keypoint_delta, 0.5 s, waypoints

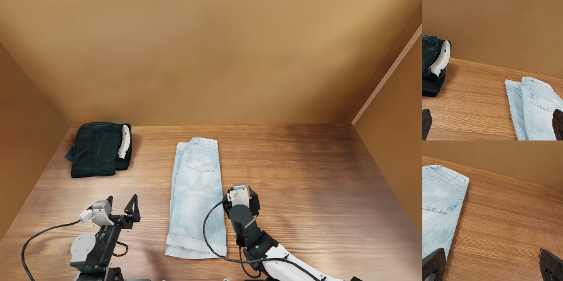R 83 684 330, 1 30 95, 98 -21 6, 72. L -310 640 285, 7 4 100, 97 -24 -6, 93. Camera 838, -2 77 64, 100 3 0

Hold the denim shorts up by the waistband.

R409492555539524494505529483
